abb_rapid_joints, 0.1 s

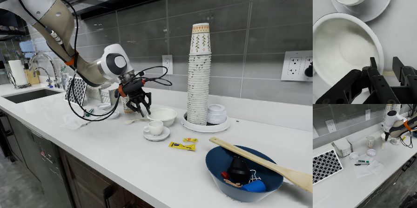R joints 5 30 -7 -104 -25 144 -15, 699 -69 60, 20 -31 -93, -51 78 -37, 30. Camera 146 -567 361, 75 58 -33, 59 -80 -6
MoveAbsJ [4.7,30.1,-7.3,-103.6,-24.9,144.1,-14.6], vmax, fine, tool0;
g_MoveTo 30.4;

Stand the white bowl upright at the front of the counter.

MoveAbsJ [4.5,32.4,-7.5,-101.9,-24.9,144.9,-14.3], vmax, fine, tool0;
g_MoveTo 30.1;
